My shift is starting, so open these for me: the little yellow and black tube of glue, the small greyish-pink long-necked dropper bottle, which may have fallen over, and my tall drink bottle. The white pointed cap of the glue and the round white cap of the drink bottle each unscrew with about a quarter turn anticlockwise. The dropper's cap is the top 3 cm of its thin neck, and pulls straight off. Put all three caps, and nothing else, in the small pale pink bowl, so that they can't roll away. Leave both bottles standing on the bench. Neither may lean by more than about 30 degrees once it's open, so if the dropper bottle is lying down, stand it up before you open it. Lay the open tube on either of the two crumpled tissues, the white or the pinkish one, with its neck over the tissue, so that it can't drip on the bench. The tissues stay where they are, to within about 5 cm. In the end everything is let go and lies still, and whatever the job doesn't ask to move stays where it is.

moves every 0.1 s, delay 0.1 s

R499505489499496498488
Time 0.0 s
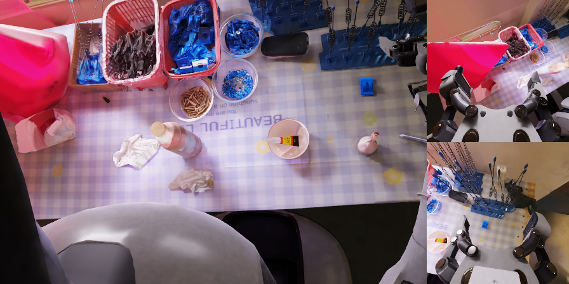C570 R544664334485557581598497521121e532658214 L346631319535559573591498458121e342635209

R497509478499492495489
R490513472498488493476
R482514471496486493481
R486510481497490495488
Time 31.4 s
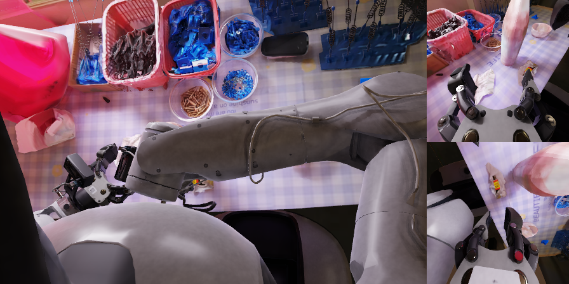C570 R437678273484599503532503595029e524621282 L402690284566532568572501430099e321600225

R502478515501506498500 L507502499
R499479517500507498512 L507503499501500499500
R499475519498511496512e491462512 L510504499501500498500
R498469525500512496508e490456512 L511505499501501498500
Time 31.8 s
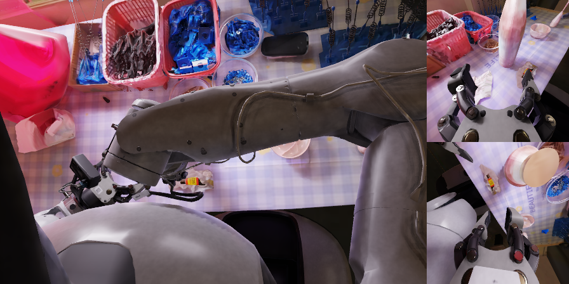C570 R438668278489599502544503590039e521608287 L405691284566530569572501430099e322604224

R490472527501513495514 L513506499502501498500
R485478524500513495512 L514506499502501498500
R485483518500511496508 L513505499
R486491514500508497500 L510504499501501499500
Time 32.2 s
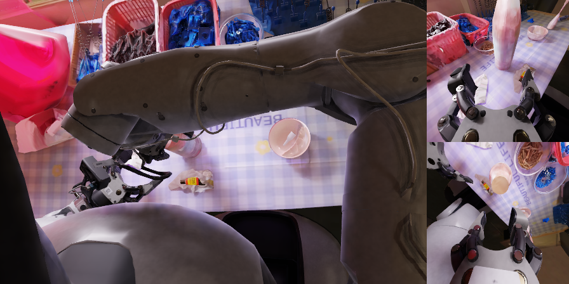C570 R433659287495600503559501581052e515595290 L409693284568527568571501429099e324610223

R486497511499506498500 L509503499502501499500
R486499509499506498500e482483500 L508503499
R489500507500505498500e484480500 L506502499
R492499508501504498500 L505502499501500499500
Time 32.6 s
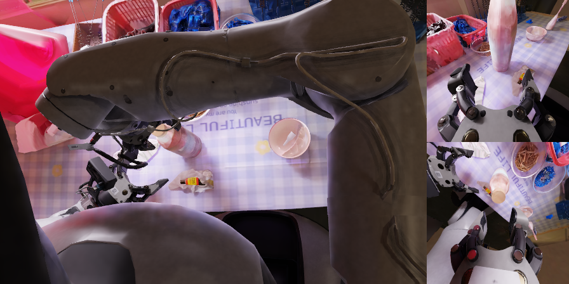C570 R428658291497600502565500576052e508590290 L412694284569525568570501429099e325613222

R493500506500503499500 L505502499
R494500504 L504501499
R495500503500502499500e491484498 L504501499
R495500502e491480498 L504501499
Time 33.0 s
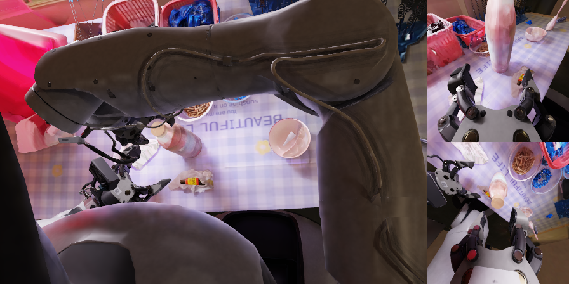C570 R426658291498600500568501573052e505587290 L413694284569524569570501429099e325614222

R496499507502502499500 L504501499
R496500505501502499500 L503501499500501499500
R497500502 L502501499
Re496492499 L502500499
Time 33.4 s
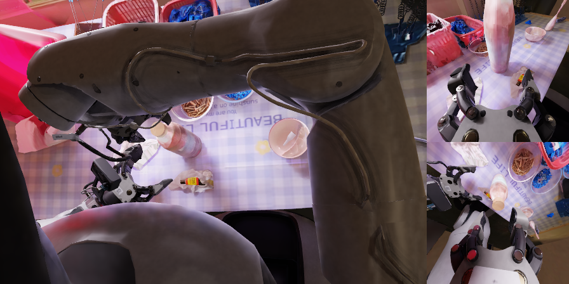C570 R424658293499600502569499572052e502582289 L413695284569524568570501429099e326615222

Re498492499 L502500499
R501500503 L502500499
hold
hold
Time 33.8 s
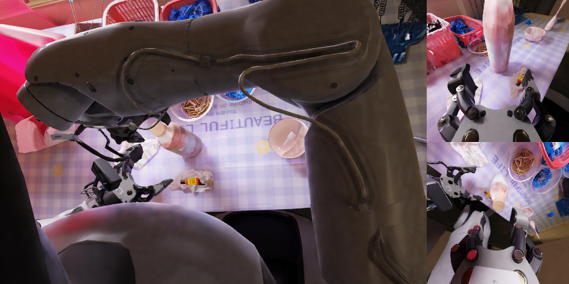C570 R424658293499600502570499572052e502581289 L414695284569524568570501429099e326616222

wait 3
R499507500 L511503509
R499513501 L520506518
R499515500 L522504521
R500509500e496493499 L511502513
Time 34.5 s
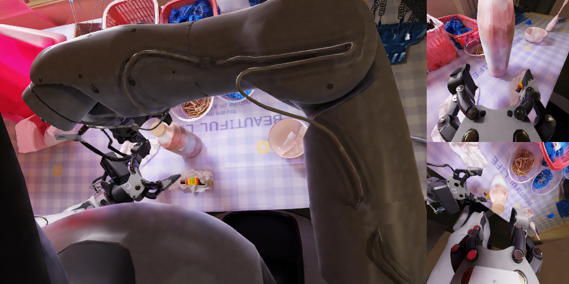C570 R424661294499600502570499572052e501582289 L420697289570524568570500428099e328620223

R500507500499500500492e496489498 L509502511501499500485
R501505503501500499492 L509504511501500500485
R501506502501500500494 L511502511501500500489
R500505500 L507502510
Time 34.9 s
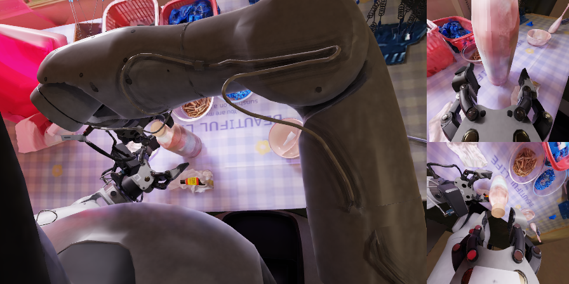C570 R424664294499600502570499572045e500581289 L424698293570523568570501428084e331624224

R501505500 L506501508
R501504500e497494499 L505502506
R500503500e496492498 L504502505
R501502501 L504501505
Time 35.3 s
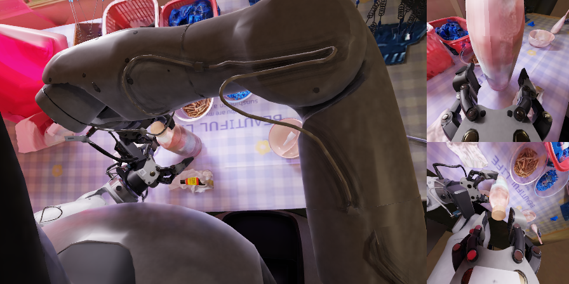C570 R424665294499600501570500572045e500580289 L426699295569523568570501429084e332626224

R500502500 L503501504
R500502500 L504501504
R500502500 L503502504
R500502500500500500471 L502500503500500500465
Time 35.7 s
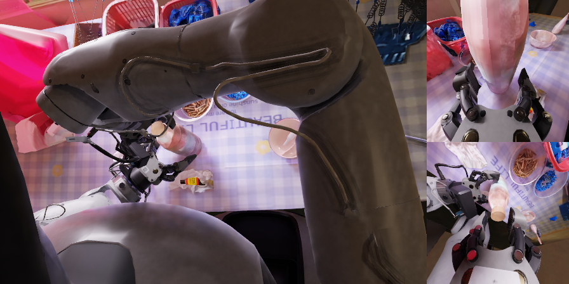C570 R424666294499600502570499572045e499579289 L428699296569523568570501429084e333627225

R500501500500500500471 L500500501500500500465
R500501500500500500481 L500500500500500500476
R500501500500500500486 L500500500500500500483
R500501500500500500486 L499500500500500500484
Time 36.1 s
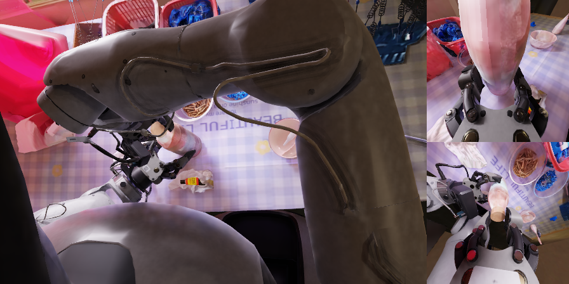C570 R424666294499600502570499572030e499579289 L428699297569523568570501428066e334628225

R500500500500500500486 L499500500500500500484
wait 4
R500500500500476500490
R500500500500452500490
R501500500501444499490
R502500500501444499490
R502500501501444499490e500501500
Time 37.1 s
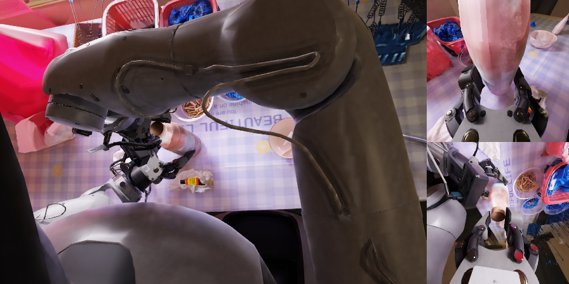C570 R424666294498600500500500600030e498577288 L428699297569523568570501429066e333628225

R501499500501445499490e502504501
R501499500500445500490
R501499500500445500490
R501498500500469500490
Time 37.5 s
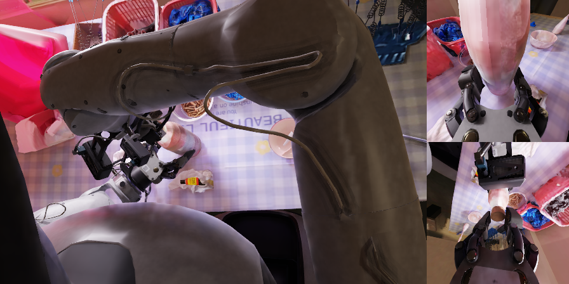C570 R424665294498600500426499567030e499577288 L427699297569523568570501429066e333628225

R501496500500493500490e503504501
R501492500
R501487500
R500484501
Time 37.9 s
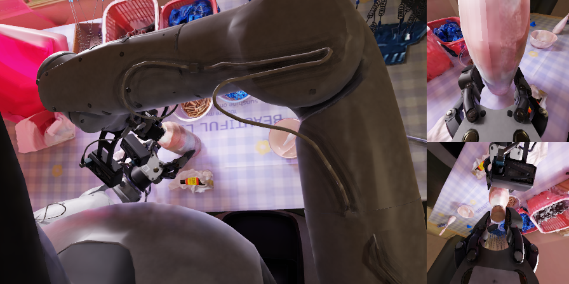C570 R425663294498600499422499562030e499577288 L428699297569523568570501428066e333628225

R500483501
R500489501
R500495501
R501498501
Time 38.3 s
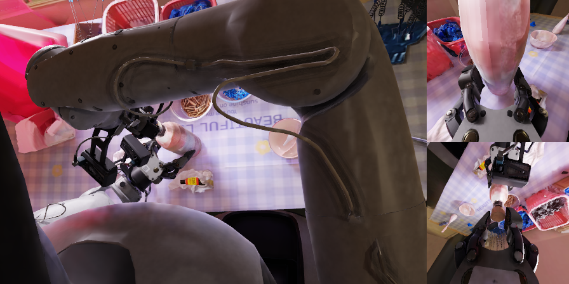C570 R425659294498600499422499562030e500575288 L428699297569523568570501428066e333628225

R501498501
R500498501
hold
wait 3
R511500501500503501490 L500500500500500500528
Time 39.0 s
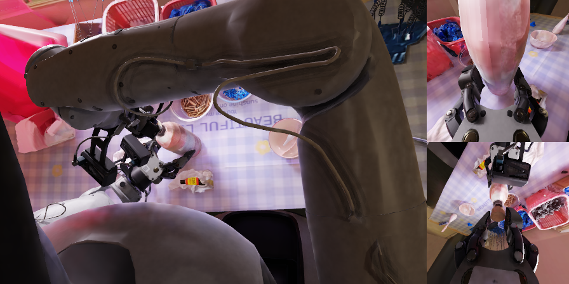C570 R425659294498600499422499562030e502574288 L428699297569523568570501428066e333628225

R522500501499506501490 L500500500500500500528
R528502502499508502490 L500500500500500500522
R529505502499509502490 L500500499500500500505
R532512501499510502490 L496497495499500501500
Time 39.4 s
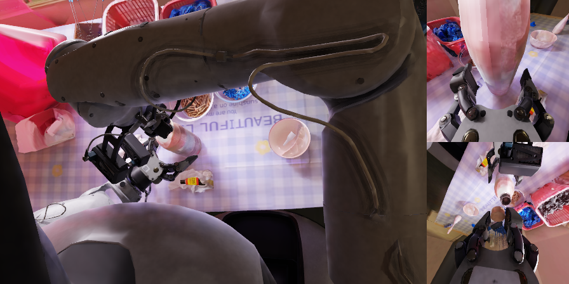C570 R434659294496600499428498570030e510574289 L428699297569523568570501428092e333627225

R534517500499511501490 L491494491
R534520498498511501490 L489493489498500502500
R531523498498510502490 L489492487498500503500
R530526498498510502490 L489490486498500503500
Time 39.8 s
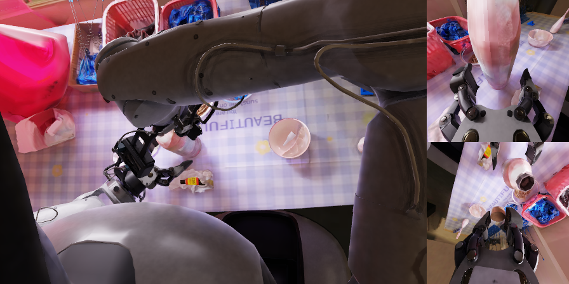C570 R446666295493600499440496580030e523577288 L424696292569526568570501428092e330622224

R529527497497510501490 L489491485498500502500
R528527497497509501490 L491490485498501502496
R528527498498509502490e529523494 L492489485497501503500
R528527497498509502490e529524492 L493490486497501503500
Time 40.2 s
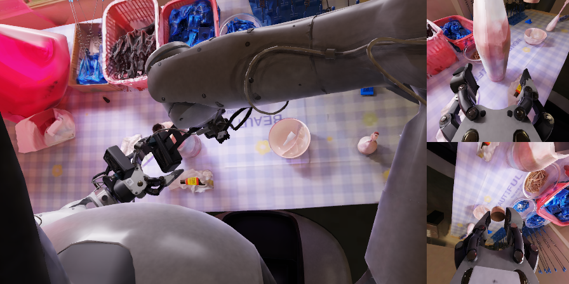C570 R456676295490600499450496587030e533583287 L420692287568530566569501428089e326614224

R528527496497510502490 L496490486498501502489
R529526497497510502490 L497490486498501502490
R529525498498509501490 L498490487498501503493
R530524497498509501490 L500490488498501503490
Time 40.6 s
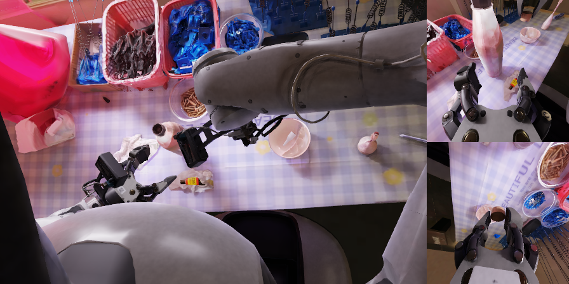C570 R467685295488599498462497592030e544590283 L419688281568534565569501427079e323607224

R530523496498510502490 L502490489498501502491
R528521496498509502490e527517482 L503491490498501502494
R520515496498506501490e519514486 L502494493
R515512495498505502490 L502494494499501501500
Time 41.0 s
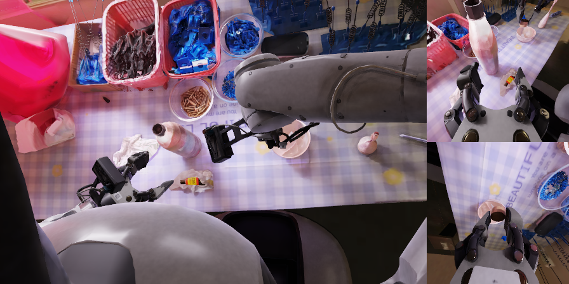C570 R477693294485599498473498596030e553594277 L420684278568537563568501427071e322603225

R513511497499505502490 L501495494
R513511496499505501490 L501495494499501502500
R511510496498504501490 L501497495
R508508497499503501490 L501497496
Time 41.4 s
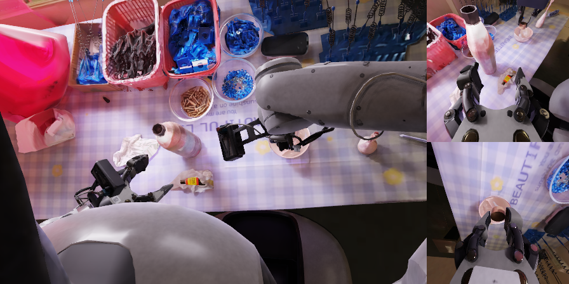C570 R481696294483598498478498598030e557597274 L421682276568539562567501426071e321601225

R508507498499503500490 L501498497
R506506498 L501498497
R505505498499502500490 L500499497499501501500
R506505498 L500499497
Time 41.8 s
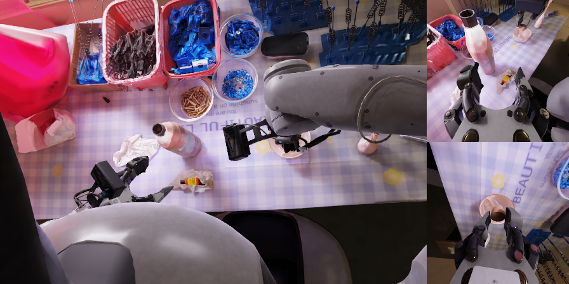C570 R484698293483598497481499598030e559597272 L421681275568540562567501426071e321600225

R506505498500502501490 L500498498
R505505498 L500498499
R503504498
R501503498
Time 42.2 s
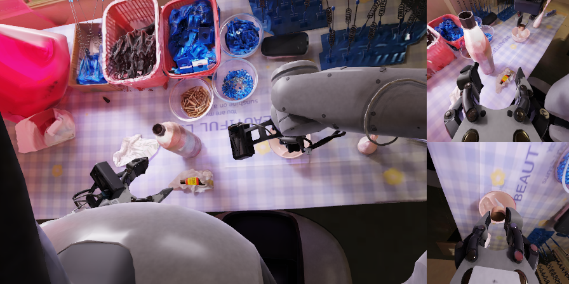C570 R485699293482598498483499598030e560598271 L421681274568540561567501425071e321599225

R501502498
R501502498
R501502498
hold
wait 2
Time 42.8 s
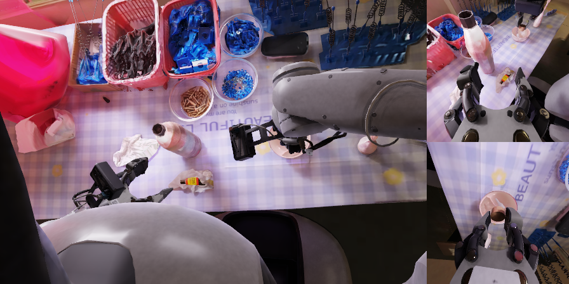C570 R485699293482598498483499598030e560598271 L421681274568541561567501425071e321599225

hold
R500505500
R500510500
R500511499
R500509499499501500490
R499508500
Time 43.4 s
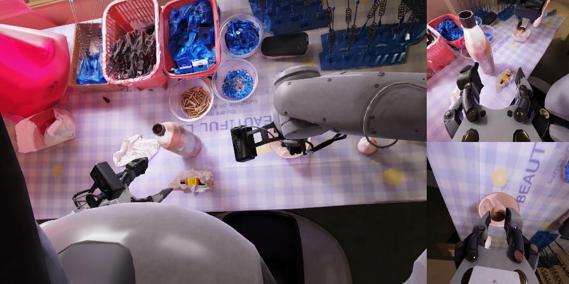C570 R486703292482598497483499599030e560600271 L421681274568541561567501425071e321599225

R500508501
R499508500
R500507500
R500504500500500500514
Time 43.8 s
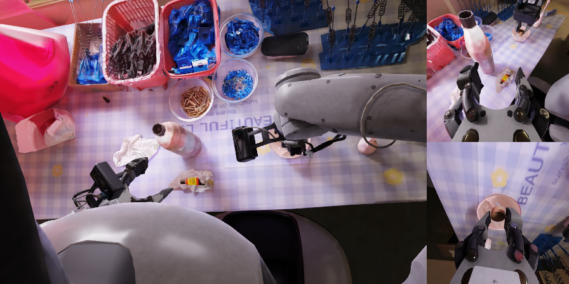C570 R486706292482598497483500599030e559601272 L421681274568541561567501425071e321599225

R500501501501500499510
R499500501501500500507
hold
hold
